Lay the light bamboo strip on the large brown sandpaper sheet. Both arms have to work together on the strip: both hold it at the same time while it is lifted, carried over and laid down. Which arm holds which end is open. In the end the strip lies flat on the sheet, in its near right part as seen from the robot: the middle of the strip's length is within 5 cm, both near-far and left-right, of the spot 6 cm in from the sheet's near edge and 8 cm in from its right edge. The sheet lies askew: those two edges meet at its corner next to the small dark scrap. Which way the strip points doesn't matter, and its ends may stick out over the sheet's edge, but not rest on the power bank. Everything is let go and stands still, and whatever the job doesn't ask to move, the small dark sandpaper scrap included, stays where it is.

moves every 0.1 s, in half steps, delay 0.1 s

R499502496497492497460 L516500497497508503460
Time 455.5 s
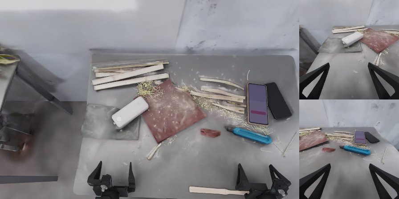C568 R584673261503537593600500497099e590671140 L467675263504538593600501496099e452670143

R503504490492484493460 L528502492494516506460
R511502485489476490466 L548496488493528510465
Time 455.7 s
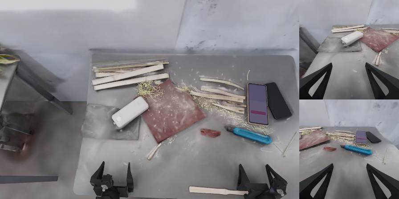C568 R583674261500538592600499501075e591670140 L469676263506540592600502493075e451670144

R516498482488470486486 L553490486491532514486
R514496481488470486500 L555486486491534514500
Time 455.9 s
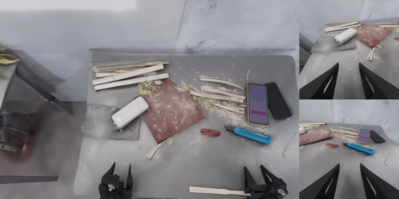C568 R583675259492543590599496511051e598669140 L474677261514544589598505482050e448670144

R510494482488470486500 L560482490492534512500
R507490485488468486500 L557476493493534515500
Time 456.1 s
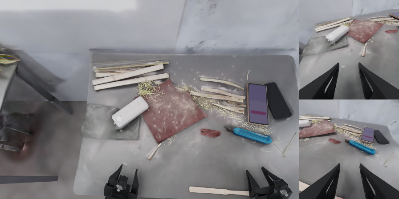C568 R584675257484548586597492523050e605666140 L480677259522550584595509470049e445669146

R510486489490468486500 L559476492494534513500
R514484490490470484500 L558478489494534513500
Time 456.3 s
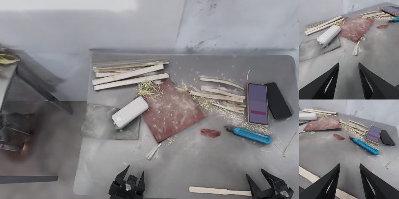C568 R583675255475553581593490535050e612663141 L486677258530555578590512458049e442668150

R513492487488470486500 L558480489492534512500
R508494488488468486500 L557482491492534512500
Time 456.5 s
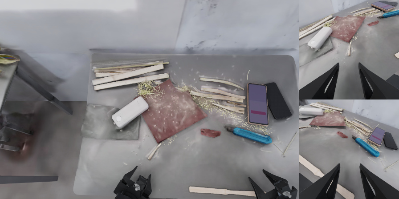C568 R583673253469557576588487546050e619659143 L492676256537559572583513446049e440667154

R514498490486470485500 L557482493494534513500
R516500488486470485500 L557488491491534514500
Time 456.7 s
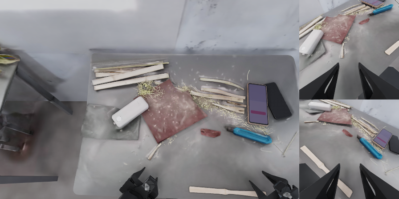C568 R583673251462562569581486557050e625655146 L498675254543564564575515436049e438666159

R516504488486470485500 L556494491489534513500
R516508488486470485500 L555500492489534513500
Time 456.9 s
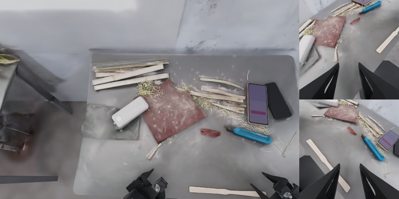C568 R583673249458567561572485567050e630651149 L505673252547568556565515426049e438665165

R516510488486472485500 L551510491489532515500
R516512488483472486500 L554516490487532515500
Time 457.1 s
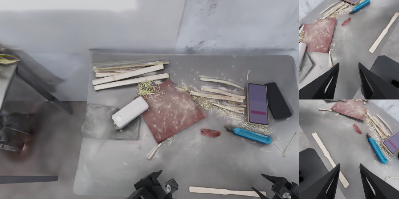C568 R583673248454572552563485576050e635647152 L511673250550572547555515418049e438664172

R514514488485470487500 L556518491487532515500
R518518491486472485500 L555520492487532515500
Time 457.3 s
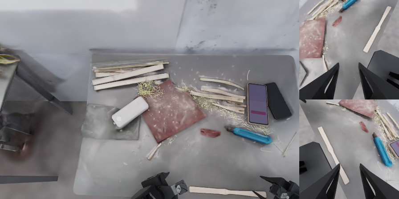C568 R583674246452575545555486582050e637644155 L514674249551576540546514413049e439663176

R519522487484472484500 L562520490487532513500
R517526487485472487500 L564526489487532513500
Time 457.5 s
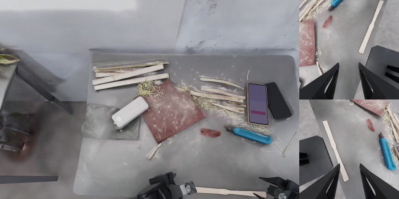C568 R584676244451581533541488590050e640640161 L521677247551582528532513406049e441661184

R518528489485474487500 L560528490486532512500e522468576
R516520495489486490500 L537520497491518508500e506470561
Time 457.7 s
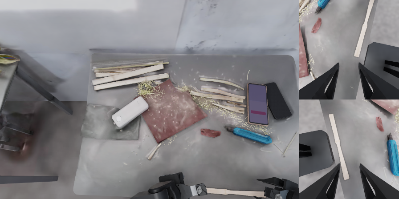C568 R584678243451583526532489594050e641638164 L525678246550584521523511403049e444660188

R515516499492490493500 L523520501494516511500
R513516494492486493500 L521522494493516510500
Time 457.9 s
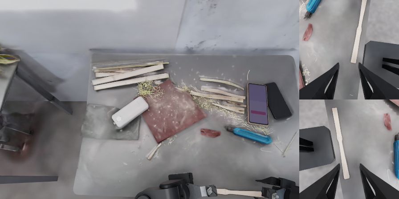C568 R584680242453586519525492596050e641636167 L532679244550586513513508401049e445657196

R514516496492488493500 L526524498493516510500
R513512498494490494500 L530512499494514504500e513474544
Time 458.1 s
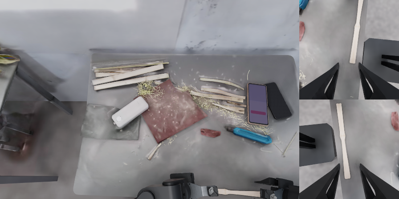C568 R585682241454587514519494598050e641636169 L532682243547588509508506400049e446655198

R511508499495496496500 L521508500495508503500e502472539
R508508501497498497500 L508510502498506506500
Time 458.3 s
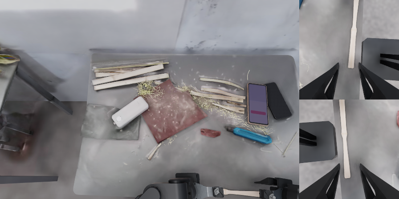C568 R585683240455589510514496599050e641635172 L537683242547588503501503400049e448653202

R505506497497496497500 L503512503496506505500
R504508499497494497500 L508512502496506505500
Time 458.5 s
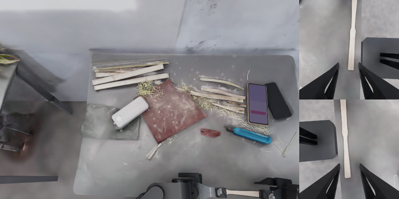C568 R586684240456589509513497599050e641635172 L538683242546589503499503400049e448652204

R504508499497494497500 L511508504496506505500e505476531
R504508501494496498500e507482517 L516506501497508503500e506474533
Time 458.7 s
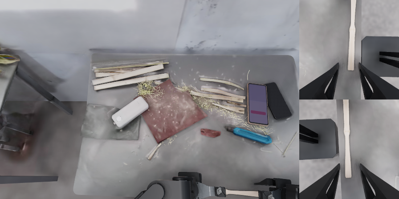C568 R586685239456590506509498600050e641634173 L538685242544590499497501400049e449650206

R504506499496496499500e509478518 L510508503500508506500
R510504501 L503506505
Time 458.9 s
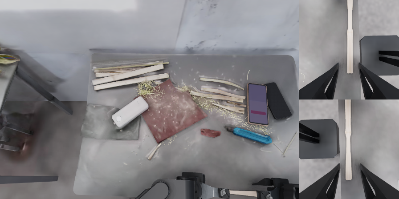C568 R584685239455589503507499600050e641633175 L539685242543590498494501400049e449648209

R520502502500502494500 L503504503
R515502500 L506498502
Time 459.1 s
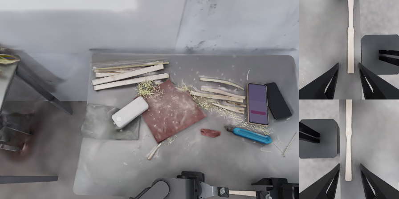C568 R584686239455589503506499600050e641632176 L539686242542591497494500400049e449648210

R512500502 L506498502
R512500502 L506498502
